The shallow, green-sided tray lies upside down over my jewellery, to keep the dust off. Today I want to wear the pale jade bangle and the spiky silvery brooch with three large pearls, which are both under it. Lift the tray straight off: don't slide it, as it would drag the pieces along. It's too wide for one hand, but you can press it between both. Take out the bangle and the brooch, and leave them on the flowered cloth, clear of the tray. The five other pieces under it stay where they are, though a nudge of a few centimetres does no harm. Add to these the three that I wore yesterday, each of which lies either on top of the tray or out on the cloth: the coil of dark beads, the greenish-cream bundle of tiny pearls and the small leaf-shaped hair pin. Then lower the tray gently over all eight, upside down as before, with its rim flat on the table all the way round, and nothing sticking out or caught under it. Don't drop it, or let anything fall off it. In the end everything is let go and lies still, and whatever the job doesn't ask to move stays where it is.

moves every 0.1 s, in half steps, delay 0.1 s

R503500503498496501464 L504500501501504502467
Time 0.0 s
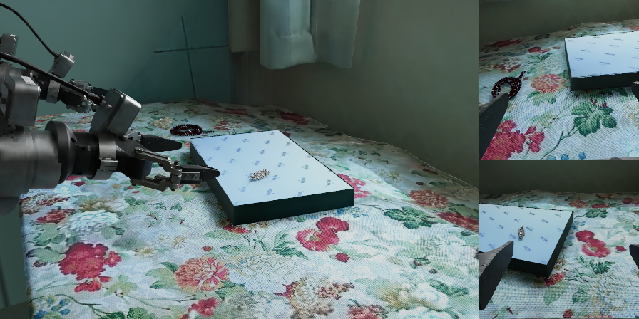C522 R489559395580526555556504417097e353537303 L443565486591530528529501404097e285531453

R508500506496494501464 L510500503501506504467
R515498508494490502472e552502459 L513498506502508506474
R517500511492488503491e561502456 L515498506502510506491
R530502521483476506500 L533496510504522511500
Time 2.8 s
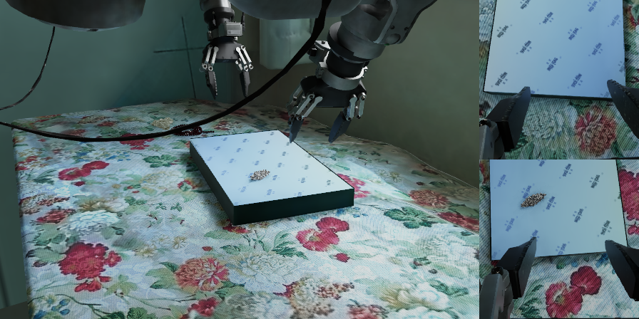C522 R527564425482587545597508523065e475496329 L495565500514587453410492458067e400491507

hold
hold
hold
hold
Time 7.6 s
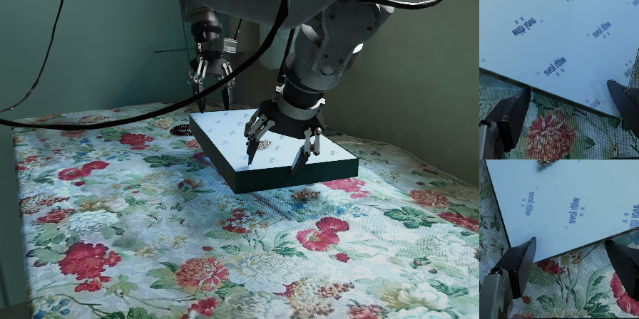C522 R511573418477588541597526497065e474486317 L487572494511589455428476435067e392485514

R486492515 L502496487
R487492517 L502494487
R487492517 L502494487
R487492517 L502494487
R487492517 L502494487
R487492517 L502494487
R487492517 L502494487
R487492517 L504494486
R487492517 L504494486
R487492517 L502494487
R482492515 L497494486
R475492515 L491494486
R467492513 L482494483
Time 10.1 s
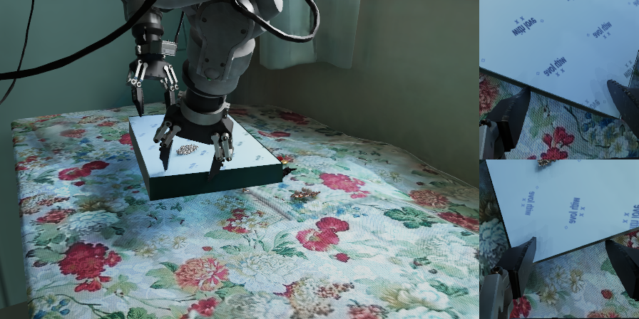C522 R477573413478588541597526497065e468473301 L453572489511589455428476435067e358478527

R421490504 L438494473
R423490503505496503500 L435494471
R418488502 L429494471
R418490502e493480492 L433496472
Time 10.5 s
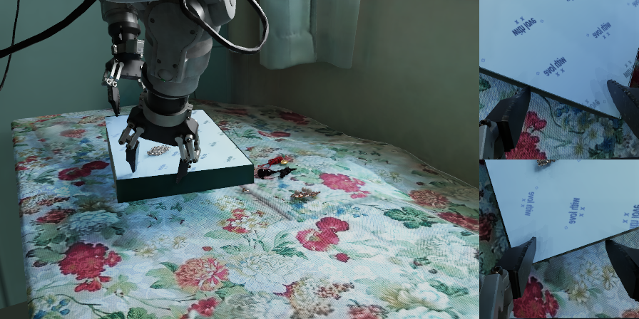C522 R464573411478588541597525497066e465471297 L440572487511589455428476434067e346476527

R418492502e497476497 L435498471
R418492502 L429498471e443486494
R425490504 L436498473
R443510507 L457514474
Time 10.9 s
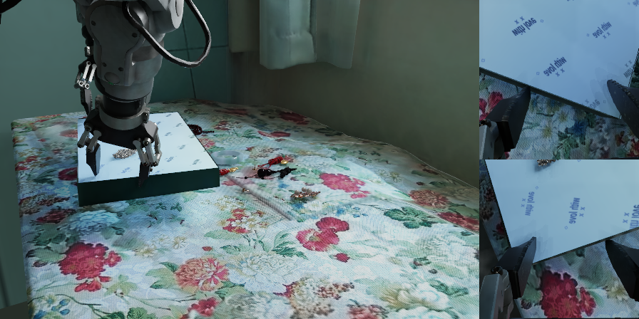C522 R451574410478588541597526498066e464469296 L427573485511589455429475434067e336475527

R458528508e513490521 L473530477
R467522507e518480528 L477526476
R480516509 L488522477494504502500
R492516513 L497520480
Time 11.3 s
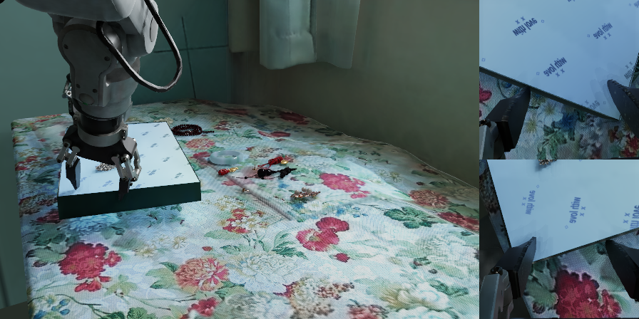C522 R447580409477588541596526498066e466468298 L424578485511589455429476434068e333475526

R492518515 L498524482
R492510515e516484528 L500514481
R492506513e517476530 L500510481
R496504512 L502508480
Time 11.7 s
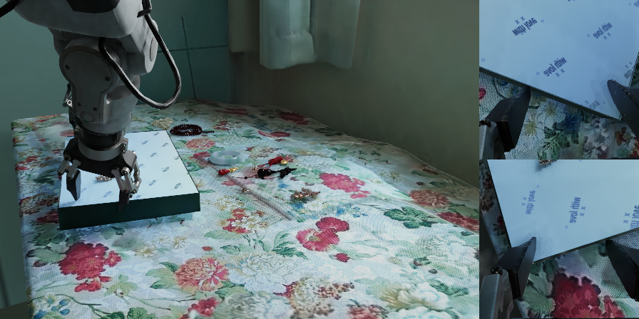C522 R446584409477588541596527498066e468467302 L424583485510589455429475434068e335476526

R496506514 L501510478
R494506515 L502510480
R492506513e512490523 L502510480
R492504515e513486525 L502506480
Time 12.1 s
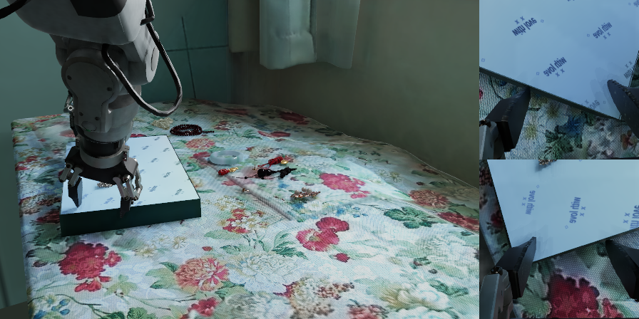C522 R446587409477588541596526498066e469466304 L424586485510589455429475434068e335477527

R494496515 L501500478
R494494513 L499498479
R494494513 L499498479
R494494515 L499498479
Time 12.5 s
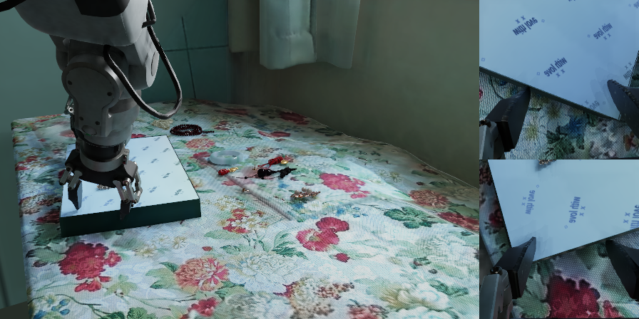C522 R446587409477588541596527498066e470464305 L424586485510589455429475434068e336477527

R494494515 L499498479
R494494513 L499498479
R494494513 L499498479
R494494515 L499498479
R494494515 L499498479
R494494513 L499498479
R494494513 L499498479
R494494515 L499498479
R494494515 L499498479
R497492503 L499496490
R502490493 L496492501
R504472486 L495472510
R506456485 L498454524
R527440493499504496500e479458475 L528440526505498496525
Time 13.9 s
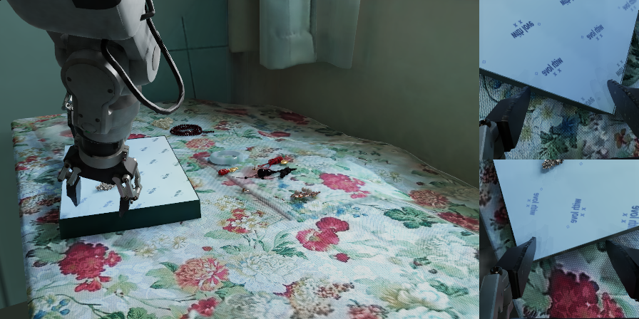C522 R447583406476587542596527499066e467461302 L423581485509587452427473437067e336476527

R547430503498510494500e479452482 L557436519506498494525
R580452524499518492491 L594456504509500490519
R599482536497526491491 L614484499509500489505
R611500541494528489493 L621498495509500490500
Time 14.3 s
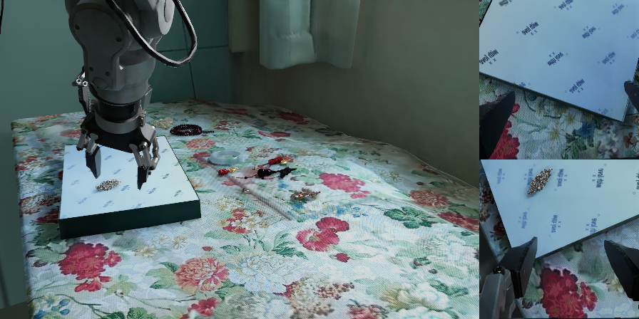C522 R461574410485589543596523486059e466456301 L438573485514589456426480436092e343475527

R608500544496526489500 L618502500509500490500
R609500541497528491500e525484555 L620500497509500490500
R607500542497528491500e524482559 L618502500509498490500
R611500541496528489500 L620502499509498490500
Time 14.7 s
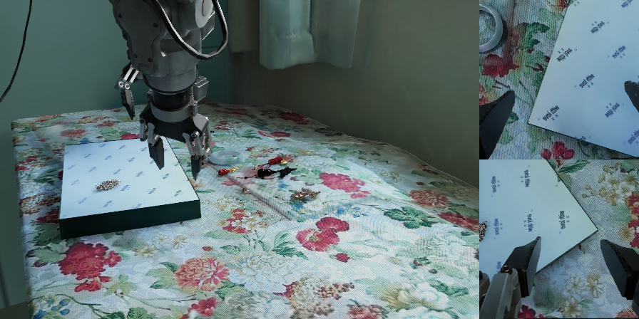C522 R482574418499591542593516466057e471454311 L462573483520590461424488436092e362477526

R610498543496528489500 L620502499508498491500
R608498544497528491500 L616510501508498491500
R608498546497526491500 L613520504509498490500
R610500543497528491500 L580532507508498493500
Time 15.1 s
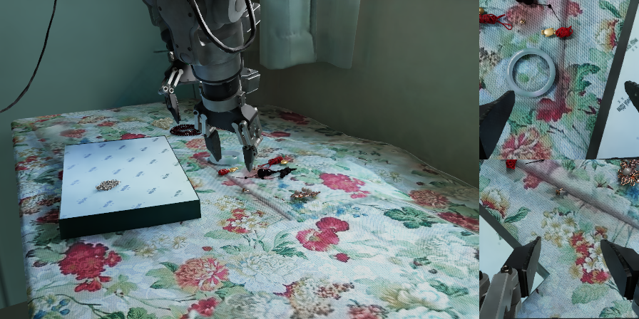C522 R503574426514591538585509448057e475454322 L485575481525590465424496435092e378480522

R610500545497528491500 L553538507506498494500
R605510542497528491500 L523528513e522498490
R603520541496528489500 L507512508e511486496
R573532528497522492500 L501500515
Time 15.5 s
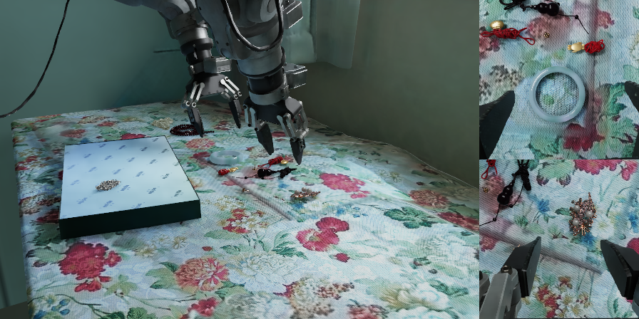C522 R524575434527591531573502431057e478457335 L491579480528590467424499435092e386481518

R546536518498516494500 L502498512
R521524506499508498500 L501500508
R504510505 L501500508
R501500504e499494509 L501500508
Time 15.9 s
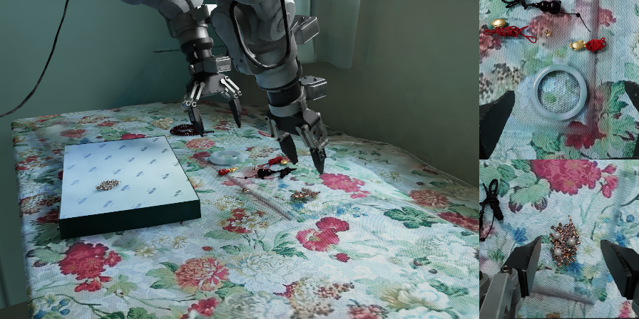C522 R529580436531591529568500427057e479461341 L492579481528590467424500435092e386480518

Re499494509 L500500506
L500500506
hold
hold
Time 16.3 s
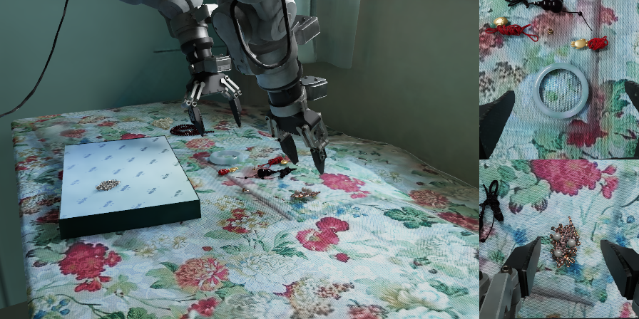C522 R529580436531591529568500427057e479461342 L492579482528590468424500435092e386481518

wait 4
R497522503 L505522503
R493538504 L508540504
R488548502 L505548503
R494534500 L502534499
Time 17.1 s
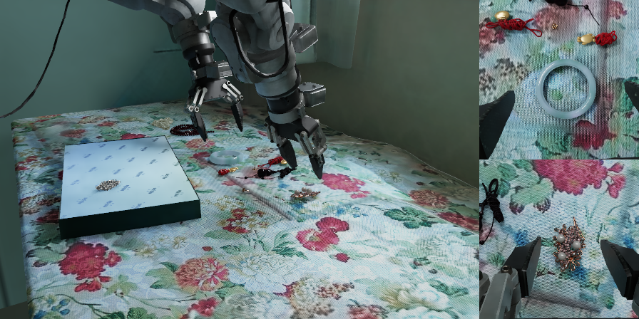C522 R528585437531590529568500427057e480463344 L493585483528590468424500435092e387482517

R497526499 L502526499
R499524498 L501524497
R497526497 L501524496
R497522499 L501520496
